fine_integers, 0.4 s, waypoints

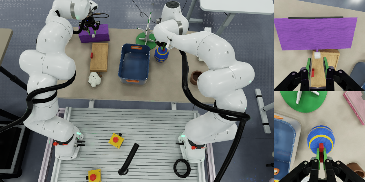R 566 -196 139, 0 -1 -100, 25 -97 1, 11. L 679 298 132, 0 0 -100, 13 -99 0, 36. Camera -184 -23 1149, 39 0 -92, 3 -100 2
56578,-19585,13924,31096,3956,-16,1079,67880,29808,13213,31312,2114,-12,3559

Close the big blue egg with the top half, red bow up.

56723,-19587,12521,31087,3949,71,0,67884,29800,13215,31311,2117,-24,3521
